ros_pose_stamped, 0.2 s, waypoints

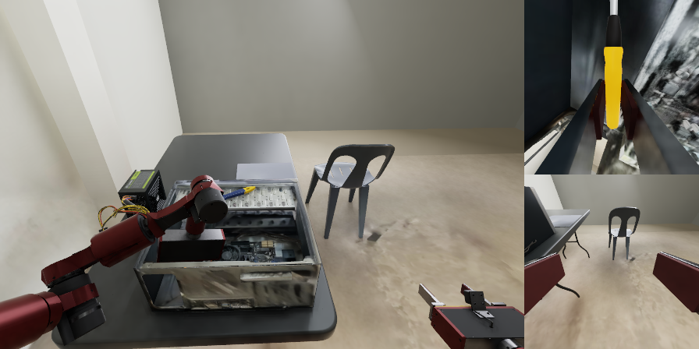R 427 -415 110, 94 1 -35, 1 -100 -1, 92. L 523 218 39, -11 28 -95, 31 -90 -30, 15. Base. Camera 87 1 643, 85 0 -53, 0 -100 0
right_pose: {position: {x: 0.4267, y: -0.4150, z: 0.1099}, orientation: {x: -0.822, y: -0.002, z: -0.569, w: 0.006}}
right_gripper: {position: 0.0920}
left_pose: {position: {x: 0.5230, y: 0.2176, z: 0.0387}, orientation: {x: -0.975, y: -0.165, z: 0.029, w: 0.148}}
left_gripper: {position: 0.0148}
base: {forward: 0.0000, left: 0.0000, turn_left: 0.000}

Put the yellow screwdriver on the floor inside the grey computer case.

right_pose: {position: {x: 0.4264, y: -0.4155, z: 0.1094}, orientation: {x: -0.823, y: -0.003, z: -0.569, w: 0.006}}
left_pose: {position: {x: 0.5229, y: 0.2173, z: 0.0342}, orientation: {x: -0.975, y: -0.165, z: 0.029, w: 0.148}}
left_gripper: {position: 0.0000}
base: {forward: 0.0000, left: 0.0000, turn_left: 0.001}
